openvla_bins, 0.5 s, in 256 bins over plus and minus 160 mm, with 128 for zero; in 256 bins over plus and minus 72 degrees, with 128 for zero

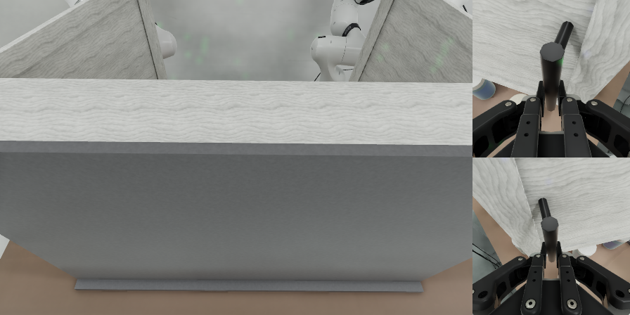R -301 -277 861, 59 76 28, -60 65 -47, 17. L 455 -283 873, -65 72 24, -56 -67 49, 17. Camera 879, 1 -60 -80

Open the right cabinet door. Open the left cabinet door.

33 122 131 128 122 120 1 206 133 125 128 133 135 0
